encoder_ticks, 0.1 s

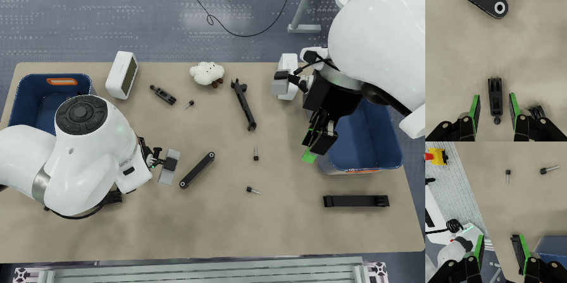R joints 15 13 -1 -96 15 81 -56, 460 -225 201, -49 14 -86, 80 -31 -51, 51. L joints -13 3 -15 -132 1 135 76, 451 173 46, -1 -1 -100, -98 20 0, 45. Camera 300 3 717, 33 -4 -94, -2 -100 3
2220,2195,2035,953,2220,2965,1416,51,1902,2079,1883,544,2054,3585,2909,45

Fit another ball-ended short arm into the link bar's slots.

2210,2227,2032,970,2288,2976,1421,38,1899,2102,1883,538,2067,3610,2897,45
